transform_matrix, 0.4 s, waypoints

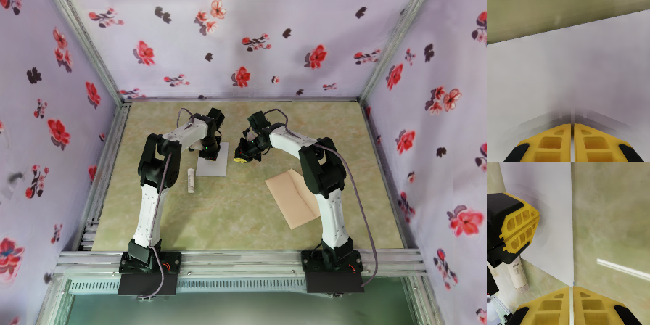R 384 15 59, 1 65 -76, -5 -76 -65, 0. L 423 116 13, 9 -4 -100, 97 -23 9, 0. Camera -175 -1 960, 51 -1 -86, -1 -100 0
right matrix: 0.999 -0.050 0.008 0.384 -0.043 -0.762 0.646 0.015 -0.026 -0.645 -0.763 0.059; gripper: 0.000
left matrix: 0.237 0.968 0.085 0.423 0.971 -0.234 -0.043 0.116 -0.021 0.093 -0.995 0.013; gripper: 0.000

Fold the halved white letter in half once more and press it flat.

right matrix: 0.999 -0.049 0.009 0.384 -0.043 -0.761 0.647 0.015 -0.025 -0.647 -0.762 0.059
left matrix: 0.236 0.972 -0.021 0.388 0.972 -0.236 0.006 0.139 0.001 -0.022 -1.000 0.005
